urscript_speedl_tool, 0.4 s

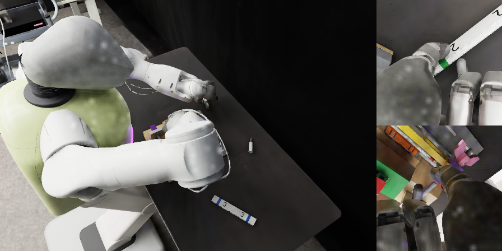R -41 880 594, 23 96 13, 48 0 -88, 21, tips -40 -78 198, -37 -104 196, -20 -74 103, 1 -77 96, 20 -84 87. L 89 999 915, -11 87 49, 90 -11 41, 20, tips -43 78 197, -42 107 197, -20 74 102, 0 76 96, 18 82 86. Camera 1023, 0 80 60, 100 0 0

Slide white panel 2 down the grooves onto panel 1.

speedl(in_tool([0.000, 0.000, 0.000, 0.00, 0.00, 0.00]), a=5) # right
rq_move(193) # right
set_thumb([0.000, 0.000, 0.000]) # right
set_index([0.000, 0.000, 0.000]) # right
set_middle([0.000, 0.000, 0.000]) # right
set_ring([0.000, 0.000, 0.000]) # right
set_little([0.000, 0.000, 0.000]) # right
speedl(in_tool([-0.002, -0.001, 0.012, 0.00, 0.00, 0.00]), a=5) # left
rq_move(214) # left
set_thumb([0.001, 0.003, -0.001]) # left
set_index([0.001, -0.003, -0.001]) # left
set_middle([0.000, 0.000, 0.000]) # left
set_ring([0.000, 0.000, 0.000]) # left
set_little([0.000, 0.000, 0.000]) # left
